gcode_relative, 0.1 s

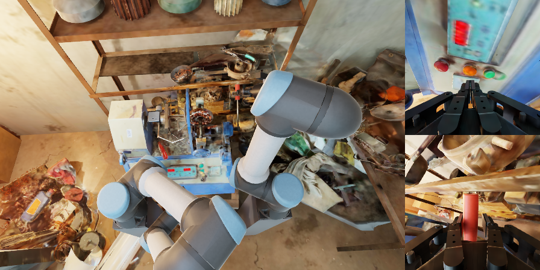R 505 -207 133, 42 68 -61, 32 -73 -60, 30. L 147 209 -103, 77 55 -32, -26 -19 -95, 1. Camera -200 -5 1027, 48 -1 -88, -6 -100 -1

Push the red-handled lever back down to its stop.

T1 G91 G1 X0.0 Y0.0 Z0.0 A0.0 B0.0 C0.0 S32.4
T2 G91 G1 X1.4 Y0.6 Z0.7 A0.0 B-0.1 C-0.2 S0.0
